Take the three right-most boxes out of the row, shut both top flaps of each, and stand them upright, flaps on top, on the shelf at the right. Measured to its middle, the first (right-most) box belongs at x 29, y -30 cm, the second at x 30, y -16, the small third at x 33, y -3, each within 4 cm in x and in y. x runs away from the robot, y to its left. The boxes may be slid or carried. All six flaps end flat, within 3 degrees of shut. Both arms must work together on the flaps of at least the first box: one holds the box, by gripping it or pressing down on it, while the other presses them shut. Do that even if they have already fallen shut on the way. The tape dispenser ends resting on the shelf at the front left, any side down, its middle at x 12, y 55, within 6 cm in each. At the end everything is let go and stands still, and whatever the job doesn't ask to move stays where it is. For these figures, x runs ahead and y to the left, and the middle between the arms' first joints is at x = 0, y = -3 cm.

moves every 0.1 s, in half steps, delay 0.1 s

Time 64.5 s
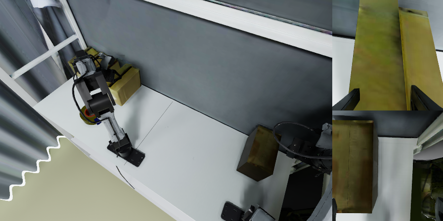C555 R624646304522589540588500452098 L435669422550568553585474453048

L633484417507500497490
L632484419505498497490
L632488424505494497490
L630490427503490497490
L618492437502486495490
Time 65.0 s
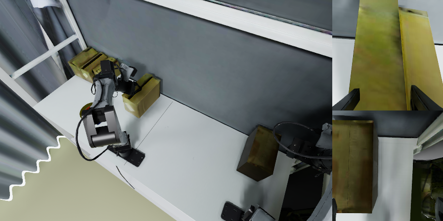C555 R624646304522589540588500452098 L466669401553568550581476446048

L606490447502482495490
L593490462502478495490
L585490470502476495490
L582488478504472494490
L584486481506470493490
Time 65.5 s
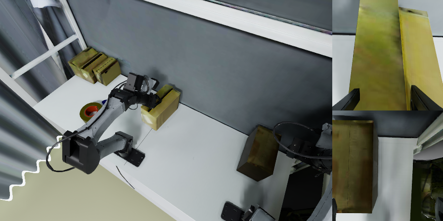C555 R624646304522589540588500452098 L491670383555570546578477442048

L592482480507470492490
L598480479509468491490
L614476476508468490490
L631468473511466486490
L645460466512468483490
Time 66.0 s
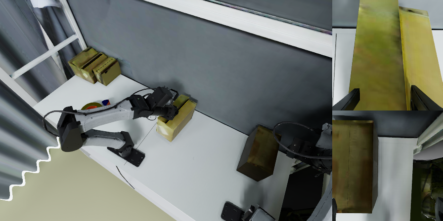C555 R624646304522589540588500452098 L513673369552572546579480442048

L650464458510468482490
L647470452508470483490
L650472449507472481490
L646476444508474483490
L642480441506478484490
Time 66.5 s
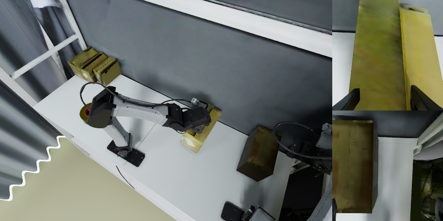C555 R624646304522589540588500452098 L544674353550571550582481446048

L625484447508480488490
L609486454508480490490
L582498471507482492490
L561512483508484494490
L533518500509486496490
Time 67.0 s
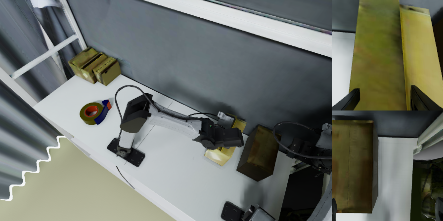C555 R624646304522589540588500452098 L568675340551569551583477448048

L519518507508488498490
L509516511506490499490
L507514510504492500490
L505512511505492502519
L505512511505492502519
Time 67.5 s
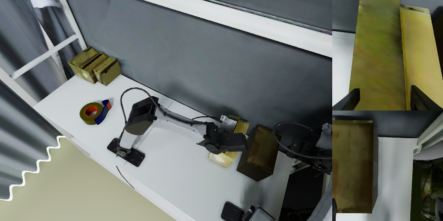C555 R624646304522589540588500452098 L572677338551567553584476451050

L505510511505494502514
L505506511505494502500
L505504511507494501500
L505504511507494501500
L505504511505494502500
L503504512505494502500
L505504511505494502500
L505504511505494502500
L505504511507494501500
L505504511505494502500
L503506512505494502500
L503504512505494502500
L505504511505494502500
L505504511505494502500
L503506512505494502500
L503506512505494502500
L502506510505494502500
L503494512505494502500
L503482512505494502500
L503454512505494502500
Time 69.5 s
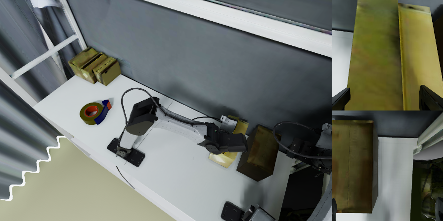C555 R624646304522589540588500452098 L572677338551567554584476451065

L502434510505494502500
L501440506510494508500
L497458503515494517500
L495490503520494528489
L492518497525496539489
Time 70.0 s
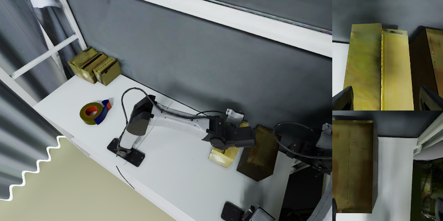C555 R624646304522589540588500452098 L575664337552566554583475451063

L489534496524496544478
L488534497526496543483
L485538505522496534486
L481546511521494526495
L481552515517494518500
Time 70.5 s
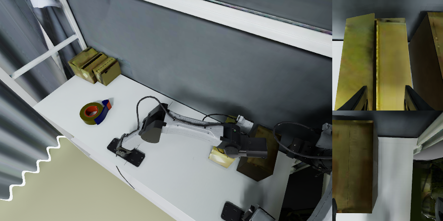C555 R624646304522589540588500452098 L577667333541570559585493448037

L485560516515494513500
L489560514513494509500
L496550511511496506500
L502528510510496502500
L502518510509496500500
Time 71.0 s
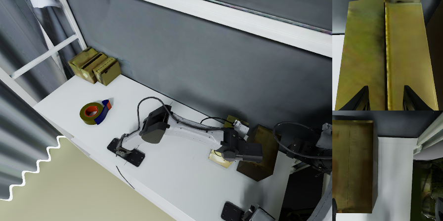C555 R624646304522589540588500452098 L575676334536571561586501448035

L501514511510496502500
L499516512511496504500
L496514511509496505500
L496514511509496505500
L494516511510496507500
L494516511510496507500
L496516511510496507500
L496516511510496507500
L496514511510496507500
L496514511510496507500
L496514511510496507500
L496514511510496507500
L496514511510496507500
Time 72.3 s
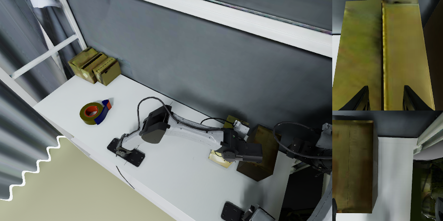C555 R624646304522589540588500452098 L575676334537570561586499449035

L493504510509496505500
L491492509504496505500
L484460509503498505500
L482430508
L466416518
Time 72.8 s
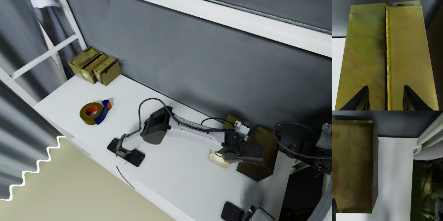C555 R624646304522589540588500452098 L575674334535568564586503449035

L449420528
L415444550498500505505
L393450569495500503505
L374458589491502500508
L374462591487504495505
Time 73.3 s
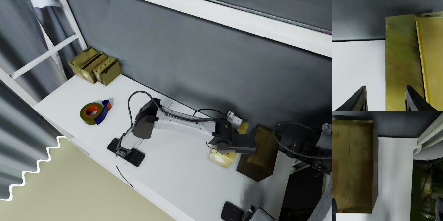C555 R624646304522589540588500452098 L561666342530570565586508450040

L375470588486508493508
L378476585484510494506
L377482583484512494508
L379484582485514496505
L379486582488516497507
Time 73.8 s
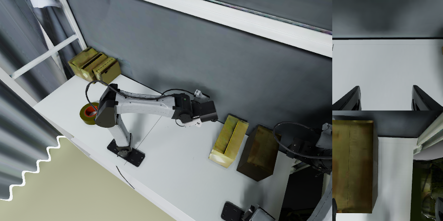C555 R624646304522589540588500452098 L531663362527575560588507452052

L383488580488518497505
L386492579491520500506
L390494577492522502500
L397494574494524501505
L404494573496526502500
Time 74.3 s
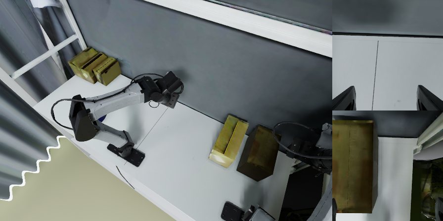C555 R624646304522589540588500452098 L502663383522581555589506455061

L406494574498528501500
L408492577501530502500
L408490586503530503500
L410486596506530504500
L412476606511530504505
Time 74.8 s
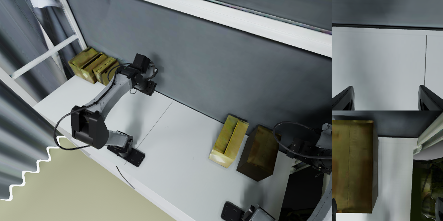C555 R624646304522589540588500452098 L474666401516586548589508456064

L410470610516528506505
L408468615519526507500
L403468619520524511500
L399468625523522512500
L397470626523520512500
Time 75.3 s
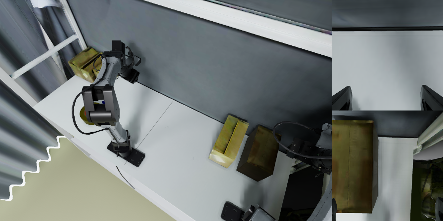C555 R624646304522589540588500452098 L450667422511588546586514452068

L393470626524518513500
L391468627522516514500
L392470624522514514500
L392472620519514513500
L405486599515512509500
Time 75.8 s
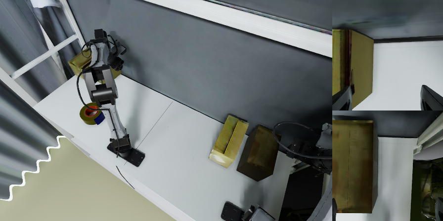C555 R624646304522589540588500452098 L428667444504586550583525450068

L415498583511512506500
L435512556507512501500
L452516544508512498500
L470508527507510497500
L483498521509510496500
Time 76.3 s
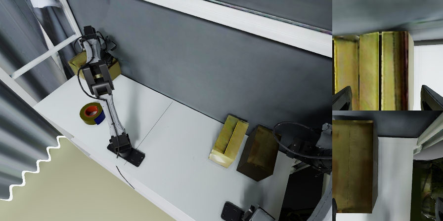C555 R624646304522589540588500452098 L408672461499585552580532450068

L495484518511508495500
L502478514511508495500
L503478512511506495500
L504480509510506493500
L504482509508506494500
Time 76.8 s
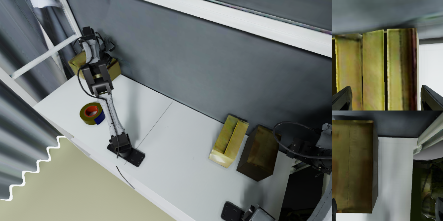C555 R624646304522589540588500452098 L406673462499585552579533449068

L504482509508506494500
L504482509508506494500
L504482509510506493500
L504484509510506493500
L502484510510506493500
L502484510509506496500
L502484510509506496500
L502484510509506496500
L502484510509506496500
L503492507509504496500
L502500504509504496500
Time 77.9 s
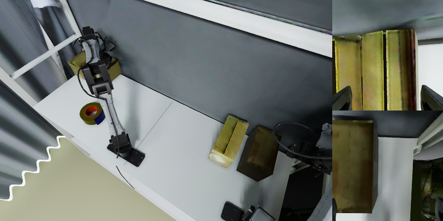C555 R624646304522589540588500452098 L406673462500585552579532448068

L501510502509502496500
L501512497509502496500
L500504500513502499500
L500494504517502499500
L497492508520502500500
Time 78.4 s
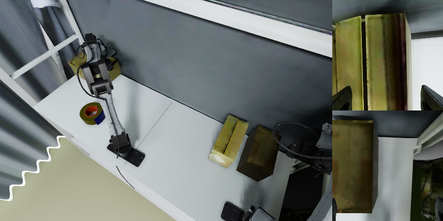C555 R624646304522589540588500452098 L407683460502588548580528447068

L497494512522502501500
L498500510518502501500
L499508507513502499500
L502508504507502497500
L503506497505500496500
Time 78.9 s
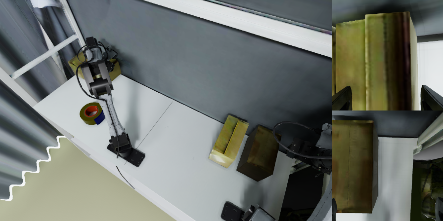C555 R624646304522589540588500452098 L406686462500584554579534448068

L506506493501500493500
L507506490501500493500
L506506489498500492500
L508506488498500492500
L508504488498500492500
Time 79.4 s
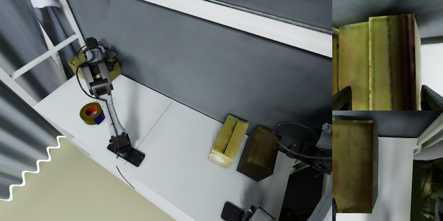C555 R624646304522589540588500452098 L406686463499583556578536449068

L508506488498500492500
L508506488498500492500
L508504488498500492500
L508504488498500492500
L508504488498500492500
L508504488498500492500
L508504488498500492500
L506504489498500492500
L506504489497500495491
L506506489496500495491
L508506488496500495482
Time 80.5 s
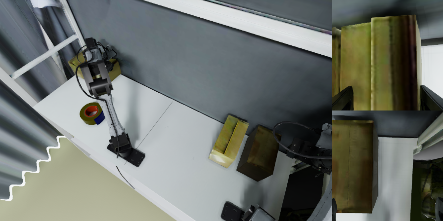C555 R624646304522589540588500452098 L406685463500582558579535450063

L509508487494500496482
L508510488494500496488
L505514487492500497500
L503514488493500499500
L503514488493500499500
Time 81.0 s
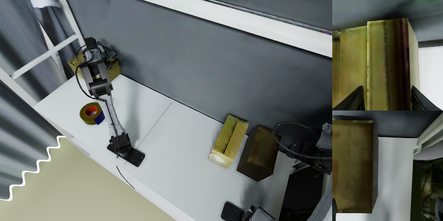C555 R624646304522589540588500452098 L406684463502581559579535449044

L501514488493498499500
L501514488493498499491
L501514488493498499491
L501516488493498499482
L500514491494498501482
L500514491494498501491
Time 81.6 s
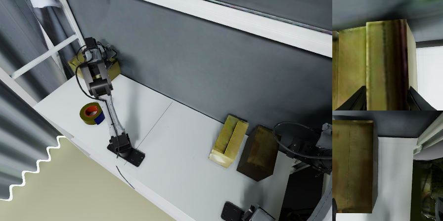C555 R624646304522589540588500452098 L406684463502581558579534449039

L500514491494498501491
L501504488494498501491
L503496488494496501490
L507470481494494501490
L512444477494490501490
L528426465494488501490
L541412459497490503490
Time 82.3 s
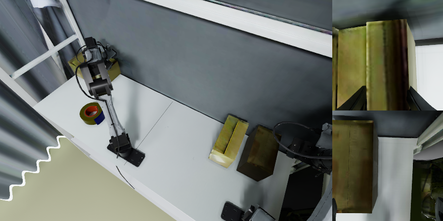C555 R624646304522589540588500452098 L407684462502582557580533450038

L562414454504492505490
L575420452510496507490
L570434461514498507490
L555442475517498508490
L531448495519496509490
